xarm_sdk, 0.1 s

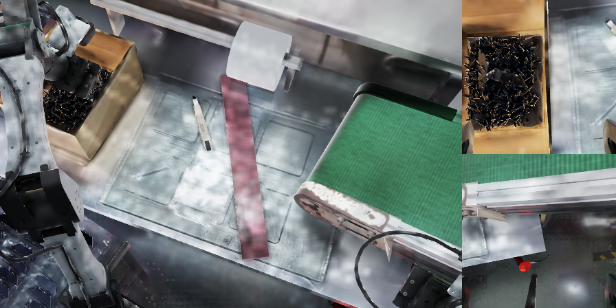R 276 -275 316, 49 0 -87, 0 -100 0, 98. L 339 488 238, 40 3 -92, 7 -100 0, 94. Camera 15 -51 1154, 33 19 -92, 50 -86 0
right.set_servo_cartesian([276.0, -274.9, 316.1, -179.7, -29.2, -0.4])
right.set_gripper_position(850)
left.set_servo_cartesian([338.6, 488.5, 238.1, -179.7, -23.7, 3.7])
left.set_gripper_position(817)

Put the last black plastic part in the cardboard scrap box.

right.set_servo_cartesian([276.0, -274.8, 316.0, -179.7, -29.1, -0.4])
left.set_servo_cartesian([338.6, 489.6, 234.8, -180.1, -23.1, 3.8])
left.set_gripper_position(824)
